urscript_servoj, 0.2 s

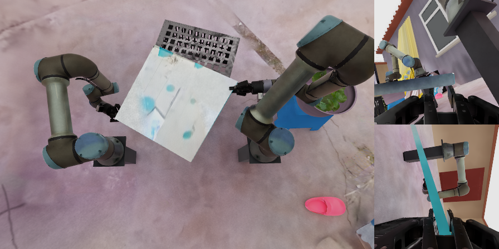R joints 49 -57 135 -92 -42 -73, 341 -264 395, -1 99 -15, 11 15 98, 27. L joints 103 -3 86 -58 -132 44, 248 420 195, -52 -79 33, -83 38 -40, 28. Camera -140 -5 1465, 25 0 -97, -2 -100 0
servoj([0.8606, -0.9868, 2.3483, -1.6040, -0.7317, -1.2734]) # right
rq_move(175) # right
servoj([1.7937, -0.0536, 1.5051, -1.0043, -2.2988, 0.7615]) # left
rq_move(172) # left

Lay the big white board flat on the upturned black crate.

servoj([0.8446, -0.9916, 2.3733, -1.6185, -0.7460, -1.2781]) # right
rq_move(255) # right
servoj([1.7948, -0.0407, 1.4898, -0.9966, -2.2957, 0.7604]) # left
rq_move(171) # left
